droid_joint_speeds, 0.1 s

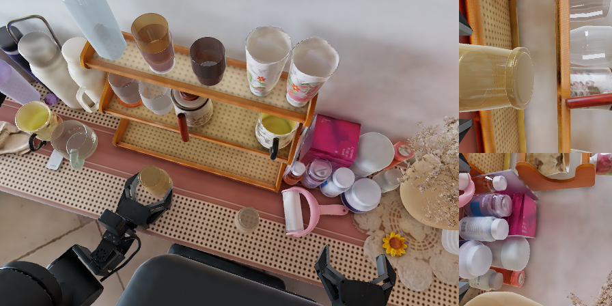R joints 9 -85 71 -140 -28 -29 -63, 256 -222 179, 95 16 -27, 17 -99 0, 104. L joints 47 32 -13 -105 14 -33 16, 272 252 53, 98 -14 -13, -14 -99 -1, 86. Camera 166 14 814, 30 10 -95, 32 -95 0

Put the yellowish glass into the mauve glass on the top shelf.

[0.00, 0.00, 0.00, 0.00, 0.00, 0.00, 0.00, 0.01, -0.03, -0.01, -0.01, 0.05, -0.01, -0.05, -0.01, 0.53]
